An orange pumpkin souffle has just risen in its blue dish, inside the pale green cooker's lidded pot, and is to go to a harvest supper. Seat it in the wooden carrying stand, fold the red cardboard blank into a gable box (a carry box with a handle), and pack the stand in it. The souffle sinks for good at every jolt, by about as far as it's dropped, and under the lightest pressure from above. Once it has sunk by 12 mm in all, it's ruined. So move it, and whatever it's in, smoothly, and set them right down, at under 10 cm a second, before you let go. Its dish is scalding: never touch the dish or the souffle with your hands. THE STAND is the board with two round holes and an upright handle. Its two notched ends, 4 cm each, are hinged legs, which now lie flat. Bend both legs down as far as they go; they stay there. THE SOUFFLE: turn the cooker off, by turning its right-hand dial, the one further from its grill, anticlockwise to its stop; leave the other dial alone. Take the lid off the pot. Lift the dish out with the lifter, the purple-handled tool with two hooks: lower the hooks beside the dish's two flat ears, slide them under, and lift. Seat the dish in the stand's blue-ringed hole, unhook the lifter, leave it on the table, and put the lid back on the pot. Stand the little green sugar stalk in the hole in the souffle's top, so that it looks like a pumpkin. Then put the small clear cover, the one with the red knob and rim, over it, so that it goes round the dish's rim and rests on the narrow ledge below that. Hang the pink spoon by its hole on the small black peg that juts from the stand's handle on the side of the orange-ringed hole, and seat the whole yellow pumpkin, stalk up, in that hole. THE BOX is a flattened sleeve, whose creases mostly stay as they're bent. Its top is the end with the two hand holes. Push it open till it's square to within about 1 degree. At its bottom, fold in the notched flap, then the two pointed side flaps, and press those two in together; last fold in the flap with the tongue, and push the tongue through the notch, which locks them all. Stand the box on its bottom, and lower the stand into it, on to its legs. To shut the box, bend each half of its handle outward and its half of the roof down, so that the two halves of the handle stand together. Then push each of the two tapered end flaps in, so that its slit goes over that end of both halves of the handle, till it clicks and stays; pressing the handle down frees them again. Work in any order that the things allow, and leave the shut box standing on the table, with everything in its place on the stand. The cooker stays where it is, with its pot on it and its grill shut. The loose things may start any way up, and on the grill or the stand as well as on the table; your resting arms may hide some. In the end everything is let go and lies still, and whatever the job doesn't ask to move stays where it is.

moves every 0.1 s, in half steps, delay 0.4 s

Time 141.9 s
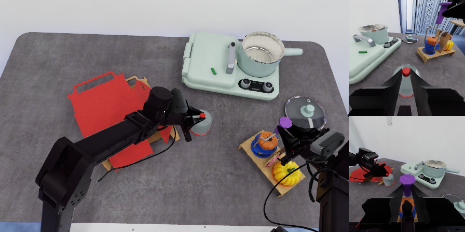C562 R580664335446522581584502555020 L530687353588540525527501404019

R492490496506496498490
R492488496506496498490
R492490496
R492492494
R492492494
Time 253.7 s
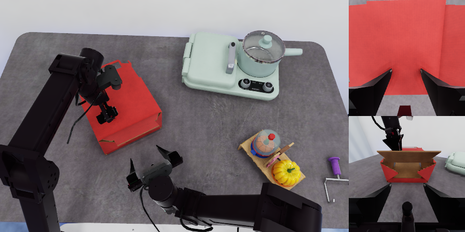C562 R482689321452532582586499550086 L452684355518598511549501413070

R502466502473498481500 L476524493493496512500
R493460516469498478500 L476524491493496512500
R493470516475498483500 L474524491491496512500
R487504525479498485500 L476524493491498512500
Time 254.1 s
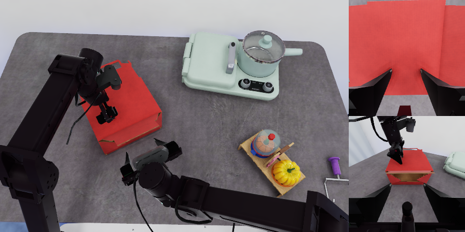C562 R481674320455545577586501551086 L452684355519598512549501413070

R474524543479498485500 L476524493491498512500
R478538537486498491500 L476524491491498514500
R489552517494496496500 L476524491491498514500
R498554496502496500500 L476524493493498512500
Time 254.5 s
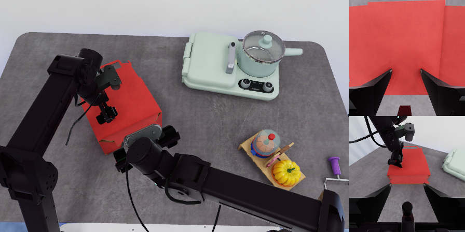C562 R479664324459559569586501550086 L452684355519597512549501413070

R501552482506496502500 L476524493493498512500
R503544480510498505500 L476524491491498512500
R503536486514500509500 L476524491491496514500
R500538492514500509500 L476524493491496514500
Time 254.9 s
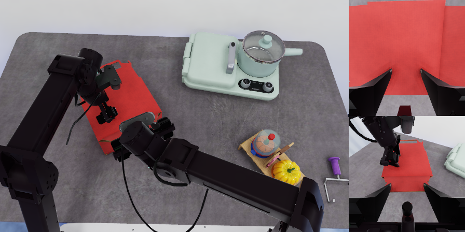C562 R478671331463566565587500549086 L452684355519597512549501413070

R498538496514500507500 L476524493491498514500
R498522498510498505500 L476524493491498512500
R496520502508498504500 L476524491493498512500
R496524502508498504500 L476524493493496512500
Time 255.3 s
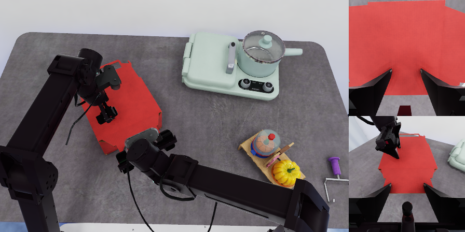C562 R479681327461562568587500550086 L452684355519597512549501413070

R496528502508500502500 L476524493491496512500
R496522502 L476524491491498514500
R498518502504498500500 L476524491491498514500
R498520502504498502500 L476524493491496512500
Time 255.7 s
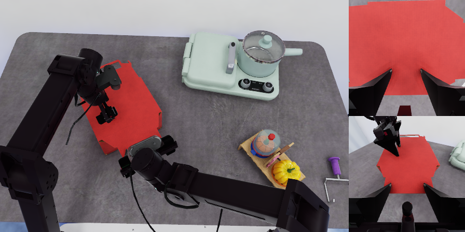C562 R479685326458557571587500550086 L452684355519597512549501413070

R496524502506498502500 L476524493493496512500
R496524502 L476524493493498512500
R498520502504498500500 L476524493491498512500
R500514500 L476524491491496514500
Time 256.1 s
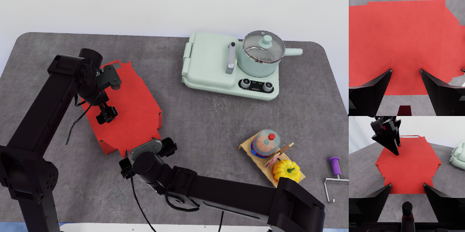C562 R479688327457553573587501550086 L452684355519597512549501413070

R500512500 L476524491491496514500
R500510500 L476524493491496512500
R500510498 L476524491491496512500
R500510498 L476524493493496512500
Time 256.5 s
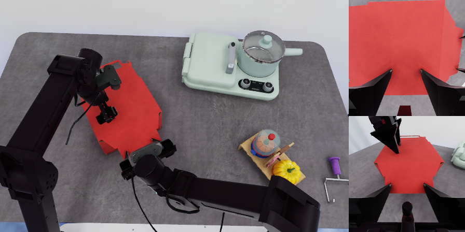C562 R478691327456550575586501550086 L452684355519597512549501413070

R500510498 L476524493491496512500
R500510498 L476524491491496514500
R500510498 L476524491491496514500
R500508500 L476524493491496512500
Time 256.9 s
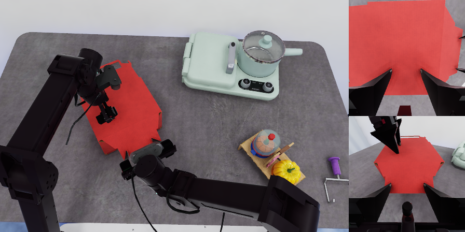C562 R478691327456549575586501551086 L452684355519597512549501413070

R500506500 L476524493491498512500
L476524493493496512500
L476524493493496512500
L476524493491496514500
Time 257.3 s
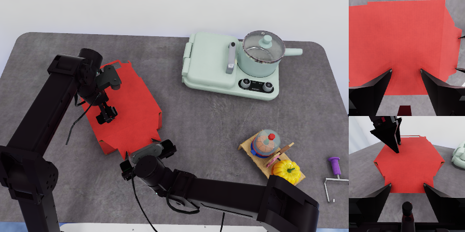C562 R478691327456550575586500551086 L452684355519597512549501413070

L476524491491496514500
L476524491491496512500
L476524493491496512500
L476524493491496512500
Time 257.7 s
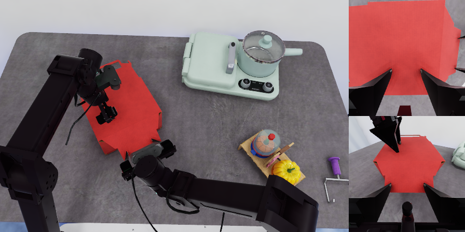C562 R478692327456550575586500551086 L452684355519597512549501413070

R494514508502500500500 L474524491493496512500
R489526517504500502500 L474524491493496512500
R487530523506500502500 L472524491491498514500
R484526529504500504500 L472524491491498514500
R484520531 L472524491491498514500
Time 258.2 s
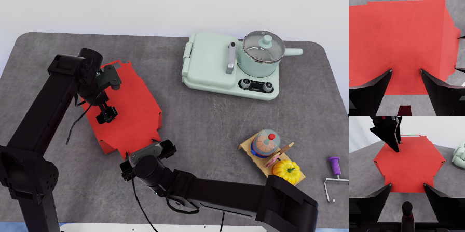C562 R478692327456550575586500551086 L452684355519597512549501413070

R482514531 L472524491491496514500
R482508531 L472524491491496514500
R482504531 L472524491491498514500
R484502529 L472524491491498514500
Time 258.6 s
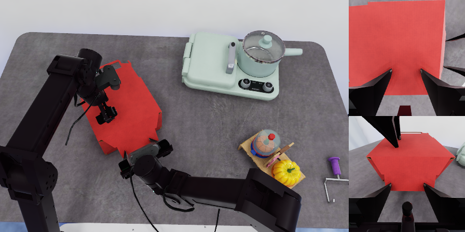C562 R475699331455548576586499551086 L452684355519597512549501413070

R485498527 L472524491491496514500
R487496523504500502500 L472524491491496514500
R489494521 L472524491491498514500
R489492519 L472524491491498514500
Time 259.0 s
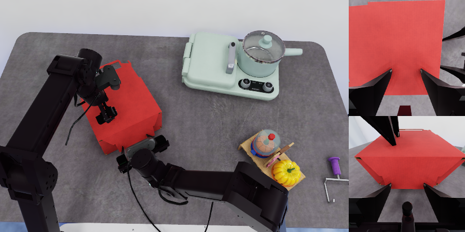C562 R472702336455548575586499551086 L452684355519597512549501413070

R489492519504500504500 L472524491491498514500
R489492517 L472524491491496514500
R489492517 L472524491491498514500
R489490517 L474524491491498514500
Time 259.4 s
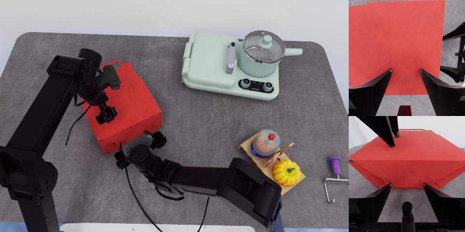C562 R470703339455548576586499551086 L452684355519597512549501413070

R491490518504500504500 L475524489491498514500
R491490518504502504500 L477524489491498514500
R491488520504502506500 L477524489491498512500
R491486520504502506500 L477526489491498512500
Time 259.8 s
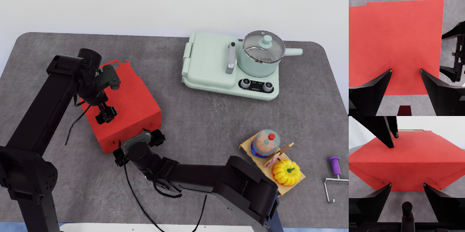C562 R469703341455547576586499551086 L452684355519597512549501413070

R491484520504502506500 L479526489491498512500
R491484522506502506500 L479524487491498514500
R491484522506502506500 L479524487489498513500
R493484520504502506500 L479526487489498513500
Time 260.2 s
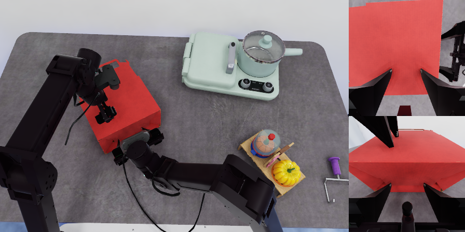C562 R468704343455547576586498552086 L451684355519597513549502413070

R495482516504502506500 L481526485489498511500
R497482514504502506500 L481526485489498511500
R497482514504502506500 L481526485489498511500
R497482514504502506500 L481526485489498511500
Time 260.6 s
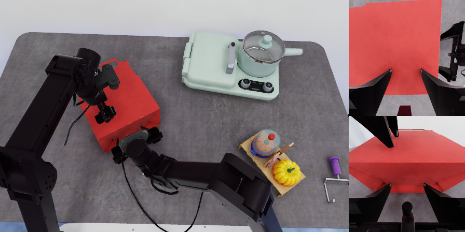C562 R467704344455546576585498552086 L451684356518597513550502413070

R497482514504502506500 L481526485489498511500
R497482514504502506500 L481526485489498511500
R497482514504502506500 L481526485489498511500
R497482514504502506500 L481528485489498511500
R497482514504502506500 L481530483489498511500
R497482514504502506500 L479532481489498511500
R497482514504502506500 L479534481487498511500
R495482516508502506500 L479536479485498511500
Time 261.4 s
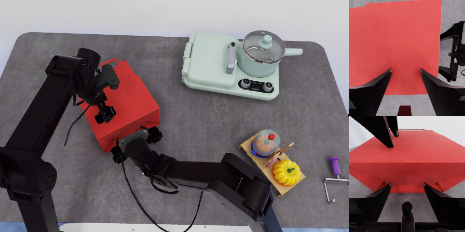C562 R467704344454547576585498552086 L451684356518597514550503413070

R495482518512502509500 L479538479485498513500
R495480520513504511500 L479536479487498513500
R495480520513504513500 L479534479485498513500
R495480518513504511500 L479536479485498513500
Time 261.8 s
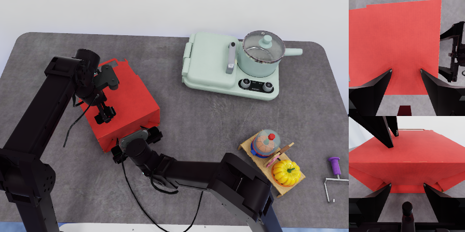C562 R467704344454546576585498552086 L451683356519597515550504413070

R497480518513504511500 L479538477483498513500
R497480518513504511500 L479536479485498513500
R497480518513504511500 L479536479485498513500
R497480518513504511500 L479536479485498513500
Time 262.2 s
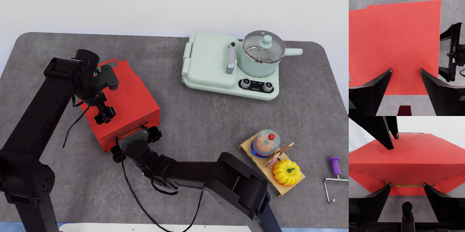C562 R466704345453542578585498552086 L451683356519597516550504413070

R497480516513504511500 L479536479483498513500
R499480516513504511500 L481536479483498513500
R499480516513502511500 L479536477483498513500
R499480514510502509500 L479536479485498513500
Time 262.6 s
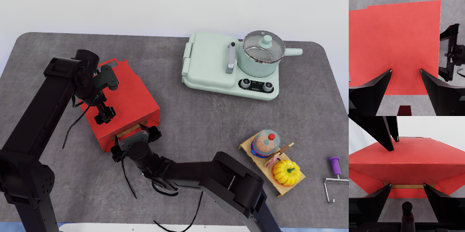C562 R465704347452535580585498552086 L451683356519597516550504413070

R501480514506504508500 L479536479485498513500
R501482512504504506500 L479536479485498513500
R501482512504504506500 L479536479485498513500
R501482512506504506500 L479536479485498513500
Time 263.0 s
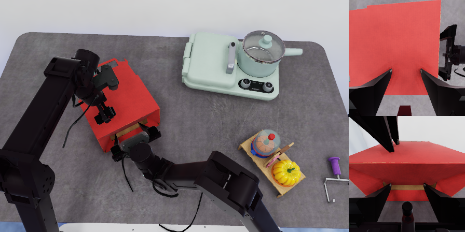C562 R465703347451529582585498552086 L451683356519597516550504413070

R501482512506502506500 L479536479483498513500
R501482512504502506500 L479536479483498513500
R501482512504504506500 L479536479483498513500
R501482512504504506500 L479536479485498513500
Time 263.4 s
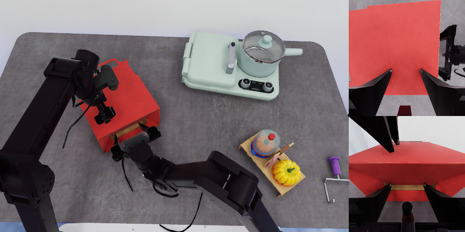C562 R465703348451529582585498552086 L451683356519597516550504413070

R501482512504502506500 L479536479485498513500
R501482512504502504500 L479536479485498513500
R501482512504502506500 L479536479485498513500
R501482512504504506500 L479536479485498513500
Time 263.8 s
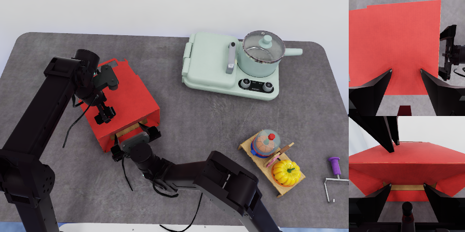C562 R465703348451529582585498552086 L451683356519597516550504413070

R501482512504504506500 L479536479483498513500
R501482512504504506500 L479536479483498513500
R501482512504502506500 L479536479483498513500
R501482512504504504500 L479536479485498513500
